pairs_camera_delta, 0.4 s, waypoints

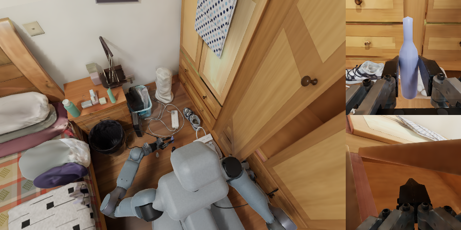R 440 154 1169, -16 -99 -4, -27 8 -96, 0. L -3 185 1360, 86 -32 39, 49 75 -45, 24. Camera 1632, 0 -52 -86

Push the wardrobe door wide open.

R: position x=-51 y=+1 z=-1 rotation rx=+0.5 ry=-5.9 rz=-1.9 | L: rotation rx=+0.0 ry=-0.1 rz=+0.0 grip=-24
